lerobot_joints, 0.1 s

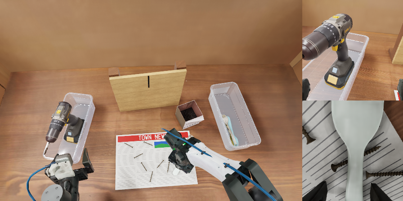R joints 35 97 49 -40 0 71, 220 -104 16, 1 1 -100, -61 -79 -2, 45. L joints 22 10 15 -20 13 2, 224 303 209, 96 17 -24, 18 -98 2, 95. Camera 45 21 933, 47 -1 -88, -3 -100 -1
{"right_j1.pos": 34.7, "right_j2.pos": 97.0, "right_j3.pos": 48.7, "right_j4.pos": -40.3, "right_j5.pos": 0.4, "right_j6.pos": 71.2, "right_grip.pos": 48, "left_j1.pos": 21.8, "left_j2.pos": 9.6, "left_j3.pos": 15.4, "left_j4.pos": -20.3, "left_j5.pos": 12.7, "left_j6.pos": 2.3, "left_grip.pos": 100}

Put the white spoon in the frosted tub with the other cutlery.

{"right_j1.pos": 34.7, "right_j2.pos": 98.6, "right_j3.pos": 45.3, "right_j4.pos": -37.2, "right_j5.pos": 0.4, "right_j6.pos": 70.8, "right_grip.pos": 44, "left_j1.pos": 21.8, "left_j2.pos": 9.6, "left_j3.pos": 15.4, "left_j4.pos": -20.3, "left_j5.pos": 12.7, "left_j6.pos": 2.3, "left_grip.pos": 100}
